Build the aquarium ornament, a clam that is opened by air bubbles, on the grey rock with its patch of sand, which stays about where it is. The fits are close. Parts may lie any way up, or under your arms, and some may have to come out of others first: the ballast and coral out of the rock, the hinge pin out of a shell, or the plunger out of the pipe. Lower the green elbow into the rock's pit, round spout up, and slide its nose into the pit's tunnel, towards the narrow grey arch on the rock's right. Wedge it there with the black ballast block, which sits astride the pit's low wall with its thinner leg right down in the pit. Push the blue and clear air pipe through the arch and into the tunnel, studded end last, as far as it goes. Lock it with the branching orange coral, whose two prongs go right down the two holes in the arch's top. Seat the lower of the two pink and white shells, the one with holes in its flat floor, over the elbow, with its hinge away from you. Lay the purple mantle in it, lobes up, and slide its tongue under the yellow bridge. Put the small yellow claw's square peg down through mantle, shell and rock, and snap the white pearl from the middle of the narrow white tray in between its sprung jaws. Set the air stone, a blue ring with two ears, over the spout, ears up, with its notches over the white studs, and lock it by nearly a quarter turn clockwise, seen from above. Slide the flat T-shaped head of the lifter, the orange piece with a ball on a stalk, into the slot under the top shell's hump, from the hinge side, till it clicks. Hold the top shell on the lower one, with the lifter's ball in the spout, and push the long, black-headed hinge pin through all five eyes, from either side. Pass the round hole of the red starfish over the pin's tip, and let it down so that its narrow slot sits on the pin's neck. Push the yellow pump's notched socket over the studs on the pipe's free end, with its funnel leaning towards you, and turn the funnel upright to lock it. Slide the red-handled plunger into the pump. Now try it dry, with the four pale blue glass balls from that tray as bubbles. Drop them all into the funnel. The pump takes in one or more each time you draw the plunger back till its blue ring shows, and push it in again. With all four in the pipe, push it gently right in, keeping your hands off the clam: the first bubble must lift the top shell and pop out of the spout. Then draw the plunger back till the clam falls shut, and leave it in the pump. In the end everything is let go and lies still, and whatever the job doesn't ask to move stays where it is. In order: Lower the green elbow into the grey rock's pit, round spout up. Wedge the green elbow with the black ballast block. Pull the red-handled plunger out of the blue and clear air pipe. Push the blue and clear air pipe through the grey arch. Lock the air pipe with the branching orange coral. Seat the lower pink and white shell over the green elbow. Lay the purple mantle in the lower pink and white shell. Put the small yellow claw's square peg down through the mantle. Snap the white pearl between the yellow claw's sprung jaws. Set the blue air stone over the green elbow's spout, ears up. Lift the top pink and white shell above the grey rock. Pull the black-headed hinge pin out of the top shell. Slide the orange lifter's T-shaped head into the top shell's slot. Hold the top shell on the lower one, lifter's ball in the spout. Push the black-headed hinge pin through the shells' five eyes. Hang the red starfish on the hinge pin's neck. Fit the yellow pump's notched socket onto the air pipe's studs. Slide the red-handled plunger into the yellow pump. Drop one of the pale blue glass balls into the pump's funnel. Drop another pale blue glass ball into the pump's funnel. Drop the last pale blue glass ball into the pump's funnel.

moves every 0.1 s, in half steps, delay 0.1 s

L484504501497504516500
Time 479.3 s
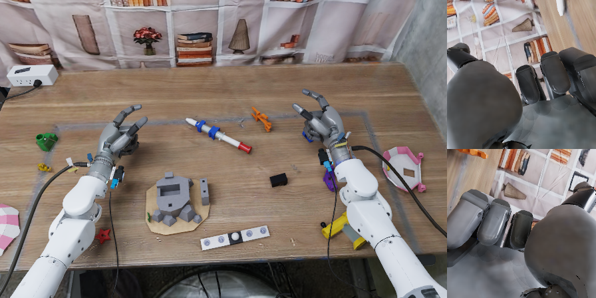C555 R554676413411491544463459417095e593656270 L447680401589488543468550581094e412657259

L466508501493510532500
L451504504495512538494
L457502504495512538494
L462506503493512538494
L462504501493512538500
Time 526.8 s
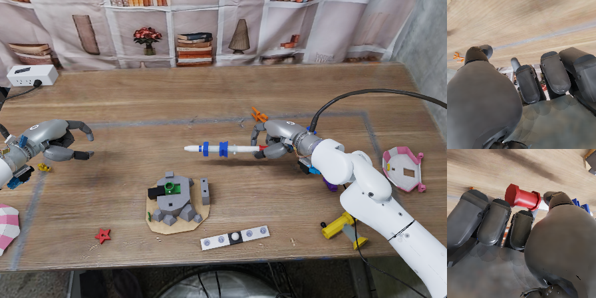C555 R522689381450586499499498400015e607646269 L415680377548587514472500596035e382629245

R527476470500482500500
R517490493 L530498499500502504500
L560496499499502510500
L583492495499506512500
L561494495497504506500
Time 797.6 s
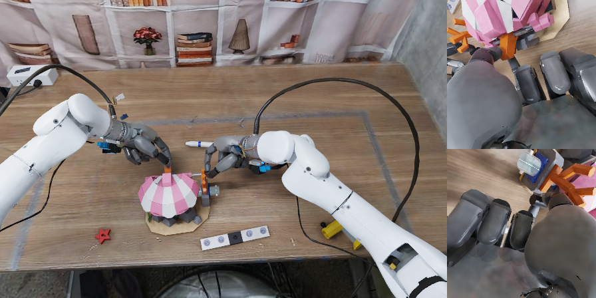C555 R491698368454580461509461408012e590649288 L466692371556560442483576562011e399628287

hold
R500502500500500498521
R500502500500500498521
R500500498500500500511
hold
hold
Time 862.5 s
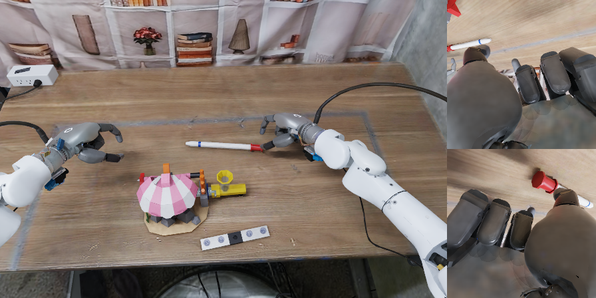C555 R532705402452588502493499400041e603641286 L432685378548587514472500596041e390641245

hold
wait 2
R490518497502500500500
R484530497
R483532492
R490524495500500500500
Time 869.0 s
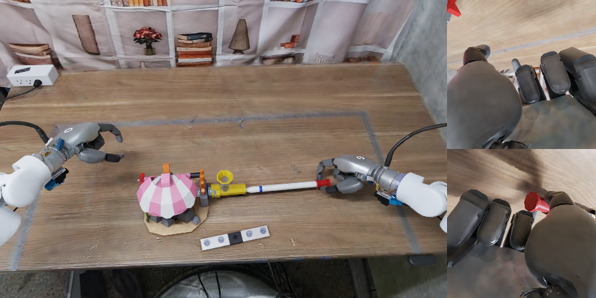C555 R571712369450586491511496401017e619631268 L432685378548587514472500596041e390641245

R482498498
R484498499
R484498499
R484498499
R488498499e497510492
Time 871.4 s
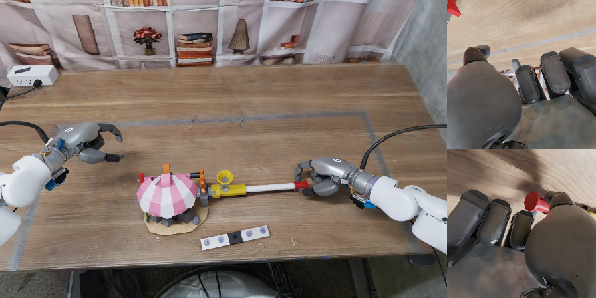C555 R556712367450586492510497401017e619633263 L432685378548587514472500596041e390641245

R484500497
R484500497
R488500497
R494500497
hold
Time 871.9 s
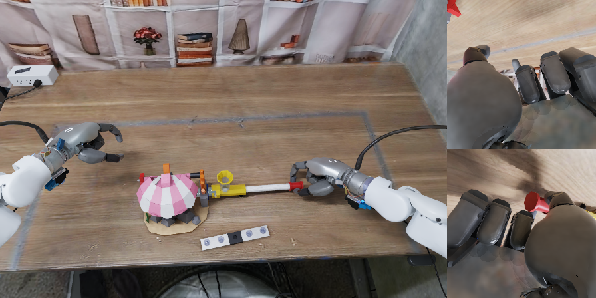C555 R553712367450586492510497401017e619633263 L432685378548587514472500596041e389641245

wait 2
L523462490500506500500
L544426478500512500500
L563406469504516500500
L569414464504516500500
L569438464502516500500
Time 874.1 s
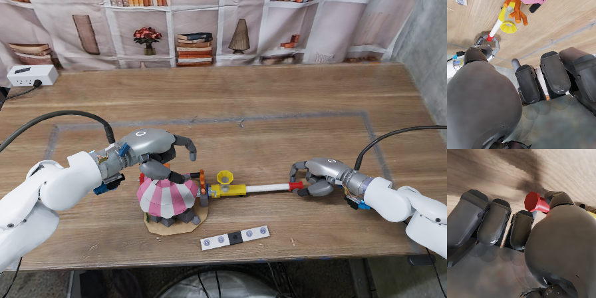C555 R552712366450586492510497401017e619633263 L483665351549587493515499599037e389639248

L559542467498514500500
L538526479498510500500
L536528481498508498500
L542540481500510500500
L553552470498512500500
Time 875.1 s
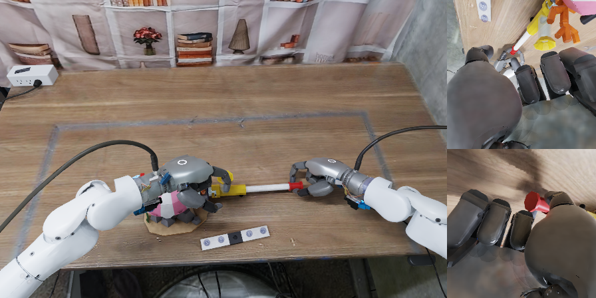C555 R552712366450586492510497401017e619633263 L503683341547587486531499595033e396647251

L527538484498508500500
L531550487500508500500
L536560479498508500500
L526542482
L519534490498504498500
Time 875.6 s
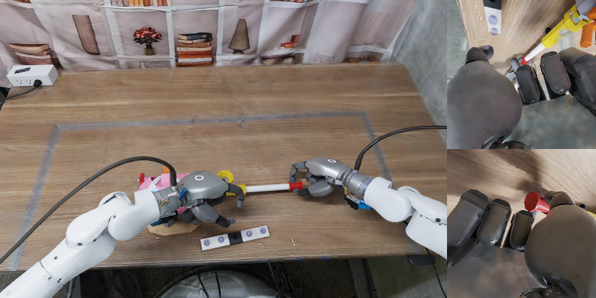C555 R552712366450586492510497401017e619633263 L510694337546587482537500593033e401651253

L517534493
L515536491500504500500
L513528491
L510520495
L508516497
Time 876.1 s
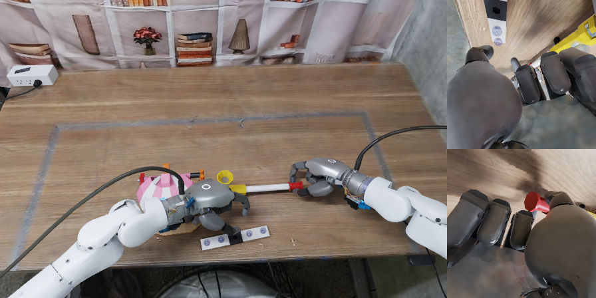C555 R552712366450586492510497401017e619633263 L513702335546587481539499592033e404653253

L508514497500502500500
L508514495
L508514497
L508514497498502500500
L504510496
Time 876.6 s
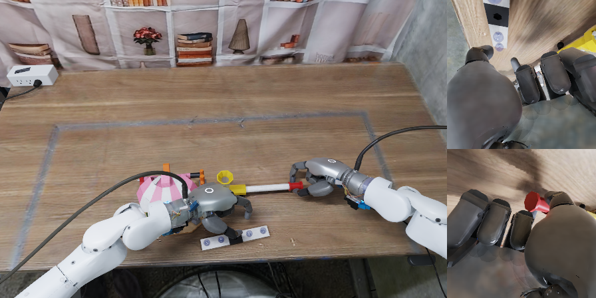C555 R552712366450586492510497401017e619633263 L515705334546587481540499592033e405654254

L502504498
hold
hold
L508514495
L515524491
L513524491
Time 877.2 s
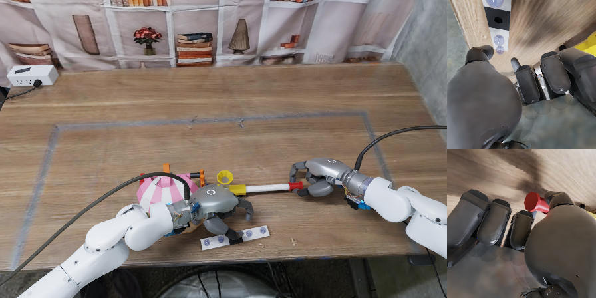C555 R552712366450586492510497401017e619633263 L516707334546587480541500591033e406655254

L511520491
L508518495
L509516493
L506512495
L506510497
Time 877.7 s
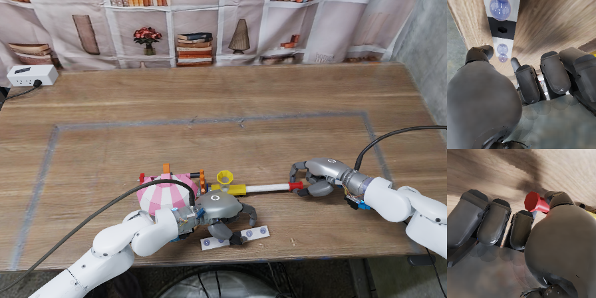C555 R552712366450586492510497401017e619633263 L518711333545587480541500591033e408656254

L508512497
L508514497
L506510497
L502504498500500500476
L500500500500500500476
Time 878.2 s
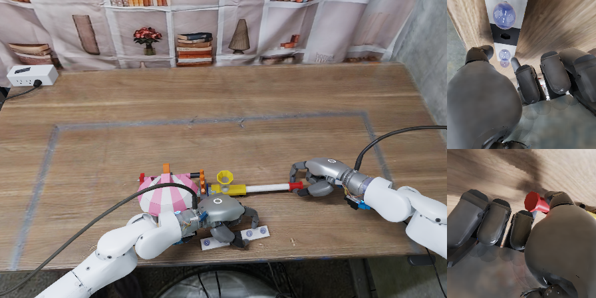C555 R552712366450586492510497401017e619633263 L519714332546587480541500591024e410657254

L500500500500500500494
hold
hold
hold
L500500500500500500505
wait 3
L498474504
L495446510
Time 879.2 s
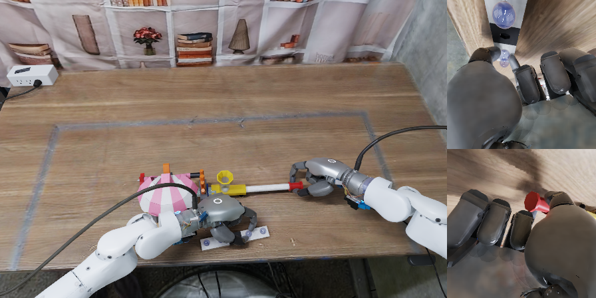C555 R552712366450586492510497401017e619633263 L520714332545587479541501591014e409657254

L487420531
L478410544
L469408564502500500500
L466410571
L459420585502500500500
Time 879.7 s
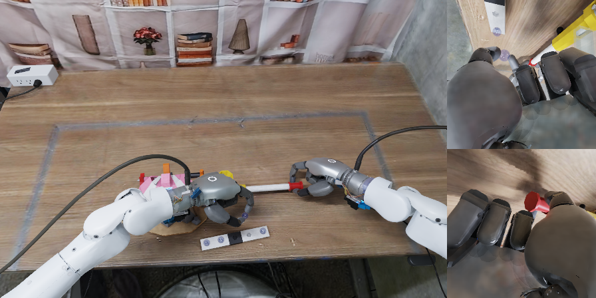C555 R552712366450586492510497401017e619633263 L516695339546586477542502591014e406653259

L454432590
L457462583500498502500
L469482564
L476496546
L481498537
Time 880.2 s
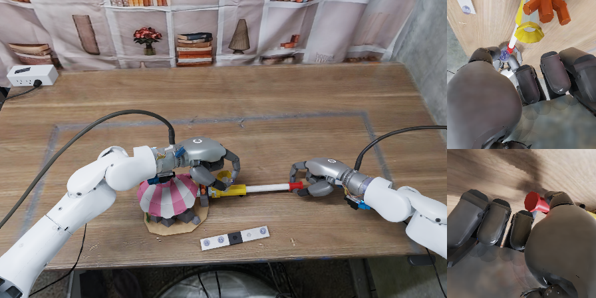C555 R552712366450586492510497401017e619633263 L507685356545586477542502591014e406648270

L490500521
L495508512
L497514508
L495516510
L495512510498500500500
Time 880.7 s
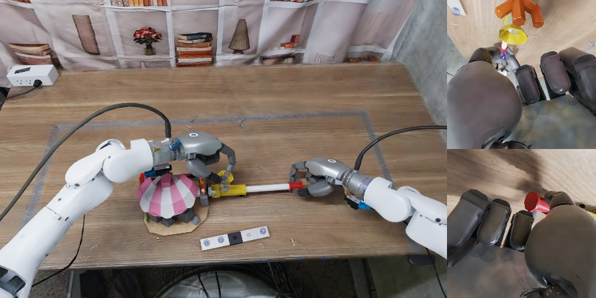C555 R552712366450586492510497401017e619633263 L504687361545586477541503591014e407647274

L495512508
L495512508
L497512508
L499506506
hold
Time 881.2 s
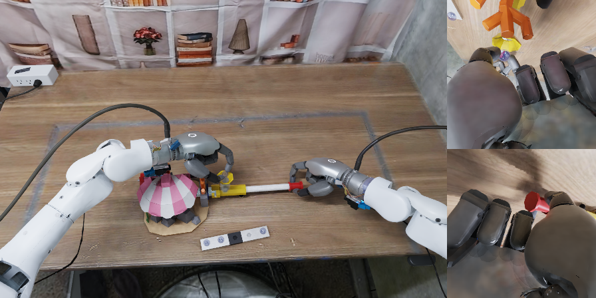C555 R552712366450586492510497401017e619633263 L503689363545586476542503591014e408647275

hold
hold
L500500500500500500522
L500500500500500500522
L500500500500500500513
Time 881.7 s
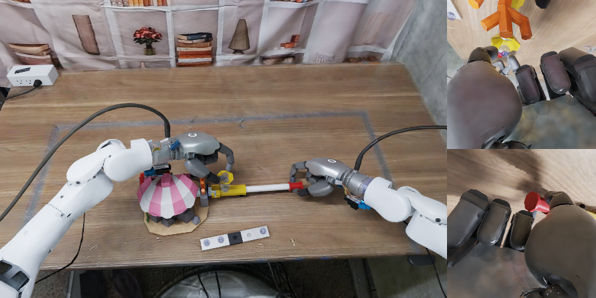C555 R552712366450586492510497401017e619633263 L504689363545586476542503591025e408647275

hold
hold
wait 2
L497476484502504502500
L495452465505508506500
L492460447509512509500
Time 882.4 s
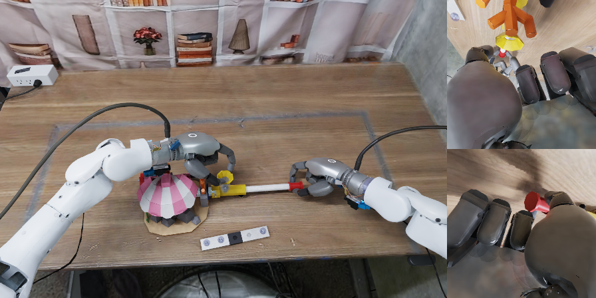C555 R552712366450586492510497401017e619633263 L503687361544587476543504590032e407647274

L492484433511514511500
L493502443509512511500
L495514445507512509500
L491528443509512511500
L491534443507512511500
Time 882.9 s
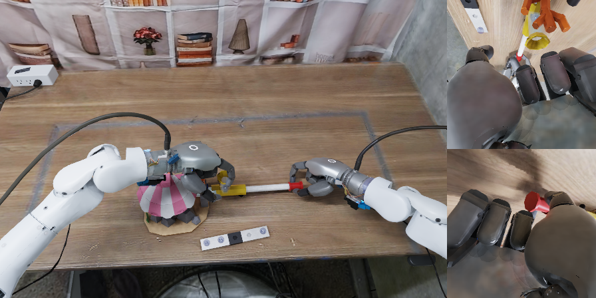C555 R552712366450586492510497401017e619633263 L501685347533592479552500585032e400645268

L497538446505512508500
L498546450505510508500
L496548451505510506500
L499528466504506504500
L498524476502504502500
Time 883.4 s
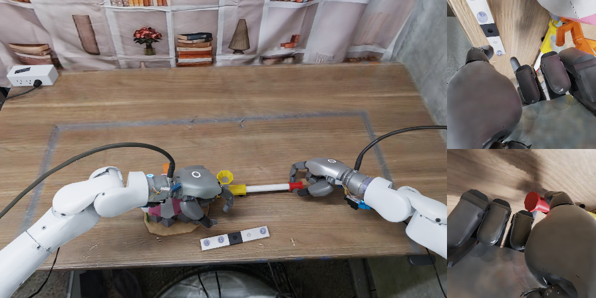C555 R552712366450586492510497401017e619633263 L500696336524595483560499580032e397645262

L500524480502504502500
L498530480
L497524484500502504500
L497520488
L497516490502502502500
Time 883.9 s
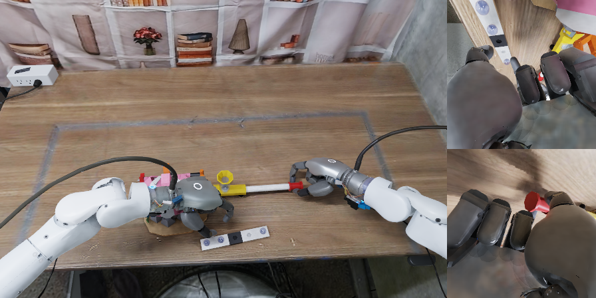C555 R552712366450586492510497401017e619633263 L500701332522596483562500579032e397646260

L499514490
L497516488500502502500
L497516488
L497512492
L498508496
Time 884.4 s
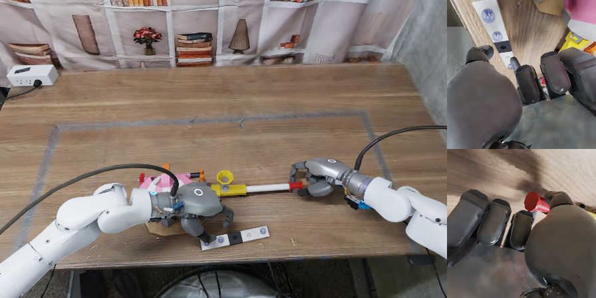C555 R552712366450586492510497401017e619633263 L500704330521597484563499578032e397646259

L498504498
hold
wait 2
L500516496
L503526492
L505528490
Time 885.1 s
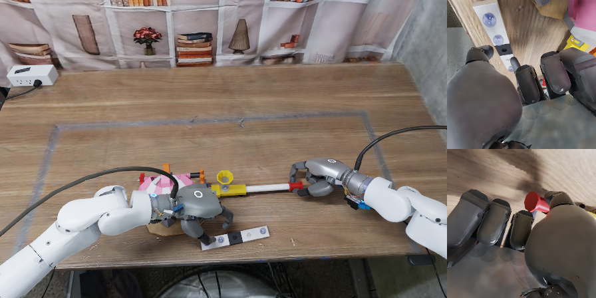C555 R552712366450586492510497401017e619633263 L499707329520597484563499578032e397646258

L507522493
L504518494
L504518494
L504512496
L504512496
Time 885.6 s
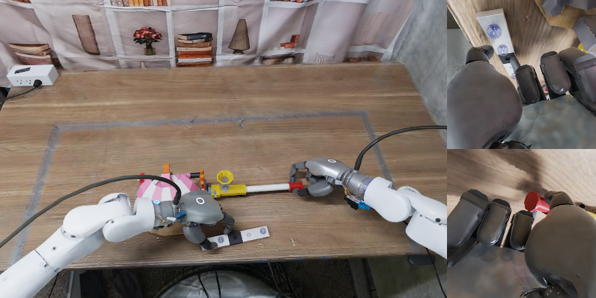C555 R552712366450586492510497401017e619633263 L500711328520597484563500578032e399648258

L502512498
L504516496
L504512498
L502506496500502500475
L500500498500502500475
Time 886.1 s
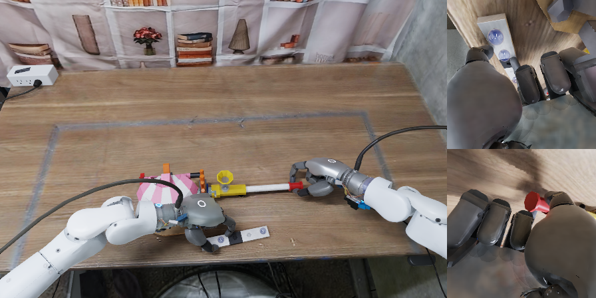C555 R552712366450586492510497401017e619633263 L501714327520597484563500578024e400649258

L500500502500500500494
hold
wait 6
L500474504
L499446506
L500418522
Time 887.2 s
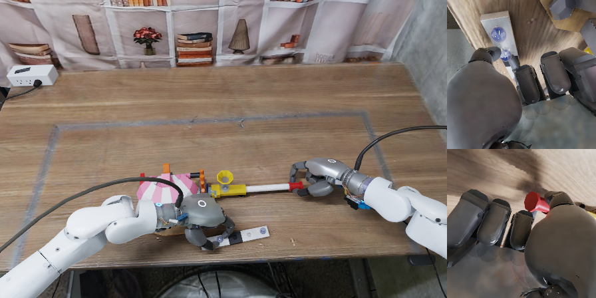C555 R552712366450586492510497401017e619633263 L501712327520596483563501578014e399648258

L501408534
L502402548
L501400556502500500500
L504404569
L505410579502502500500
